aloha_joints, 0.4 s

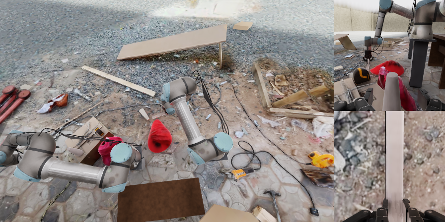R joints 108 -17 95 -168 -90 -90, 520 5 62, 0 0 -100, -95 -32 0, 26. L joints 166 -16 37 -39 -113 -8, 112 859 384, 16 -95 -28, -98 -17 3, 74. Camera -194 35 1471, 46 -3 -89, -10 -99 -2
[2.890, -0.274, 0.652, -0.688, -1.971, -0.145, 0.84, 1.879, -0.298, 1.661, -2.933, -1.575, -1.579, 0.30]

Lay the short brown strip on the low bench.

[2.890, -0.274, 0.652, -0.688, -1.971, -0.145, 0.85, 1.904, -0.641, 2.022, -2.951, -1.575, -1.555, 0.00]
